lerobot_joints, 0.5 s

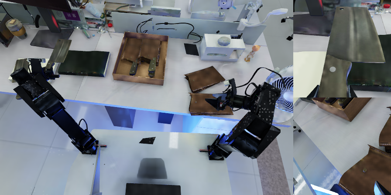R joints -36 69 49 -82 -63 -72, 212 -262 159, 42 77 -48, 59 -63 -50, 87. L joints 52 100 53 19 44 24, 374 573 128, 93 6 -36, 4 -100 -6, 31. Camera -193 24 847, 50 2 -87, 4 -100 0
{"right_j1.pos": -36.4, "right_j2.pos": 69.4, "right_j3.pos": 49.4, "right_j4.pos": -82.2, "right_j5.pos": -62.8, "right_j6.pos": -71.7, "right_grip.pos": 99, "left_j1.pos": 51.6, "left_j2.pos": 99.7, "left_j3.pos": 53.2, "left_j4.pos": 18.7, "left_j5.pos": 44.5, "left_j6.pos": 23.8, "left_grip.pos": 35}

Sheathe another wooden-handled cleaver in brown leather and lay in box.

{"right_j1.pos": -36.4, "right_j2.pos": 69.4, "right_j3.pos": 49.4, "right_j4.pos": -82.2, "right_j5.pos": -62.8, "right_j6.pos": -71.7, "right_grip.pos": 100, "left_j1.pos": 51.6, "left_j2.pos": 98.9, "left_j3.pos": 53.0, "left_j4.pos": 16.3, "left_j5.pos": 45.4, "left_j6.pos": 22.9, "left_grip.pos": 0}
